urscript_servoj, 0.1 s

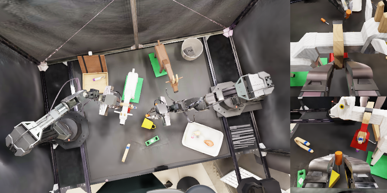R joints 3 1 37 6 -9 -3, -13 21 173, -2 87 -49, 100 1 -3, 13. L joints 35 -21 49 -53 46 89, 71 150 176, -29 -66 -69, -91 40 -1, 13. Camera -89 61 1346, 15 -4 -99, -19 -98 1
servoj([0.0451, 0.0206, 0.6478, 0.1094, -0.1492, -0.0533]) # right
rq_move(209) # right
servoj([0.6182, -0.3603, 0.8533, -0.9284, 0.8051, 1.5560]) # left
rq_move(208) # left

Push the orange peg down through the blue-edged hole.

servoj([0.0288, 0.0602, 0.6475, 0.1942, -0.3266, -0.1200]) # right
rq_move(255) # right
rq_move(255) # left
